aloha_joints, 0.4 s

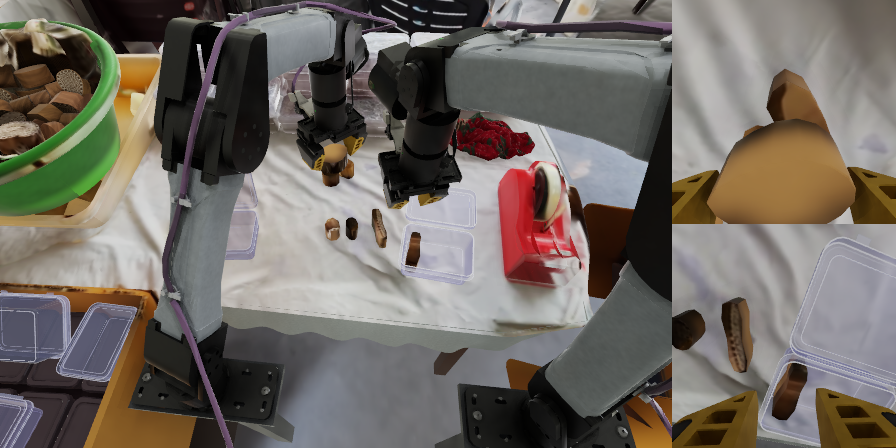R joints 34 99 78 -62 2 19, 283 -47 102, 11 3 -99, 26 -97 0, 28. L joints -18 130 112 -72 0 -57, 418 94 57, -1 0 -100, 64 -77 -1, 64. Camera -83 7 548, 57 11 -82, 11 -99 -5
[-0.315, 2.275, 1.956, -1.262, 0.001, -1.003, 0.69, 0.587, 1.735, 1.356, -1.087, 0.034, 0.325, 0.30]

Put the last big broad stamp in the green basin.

[-0.219, 2.120, 2.041, -1.432, -0.037, -0.904, 0.25, 0.662, 1.893, 1.455, -1.047, -0.005, 0.396, 0.30]
